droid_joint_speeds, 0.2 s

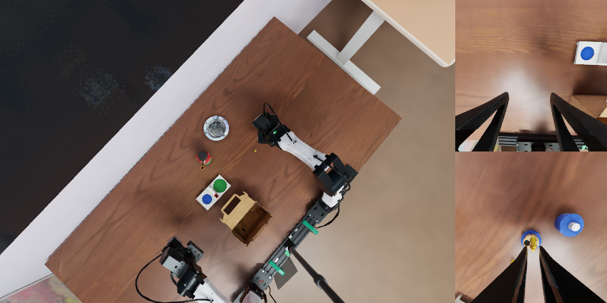R joints -3 113 78 -46 7 44, 396 -302 61, 15 -15 -98, -75 -66 -2, 19. L joints 5 89 78 -64 1 6, 328 284 183, 25 1 -97, -1 -100 -1, 62. Camera 358 -5 1345, 10 -9 -99, -75 -66 -1

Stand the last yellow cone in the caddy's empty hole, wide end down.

[0.00, 0.07, -0.01, 0.04, 0.00, 0.00, 0.81, 0.00, 0.00, 0.00, 0.00, 0.00, 0.00, 0.36]
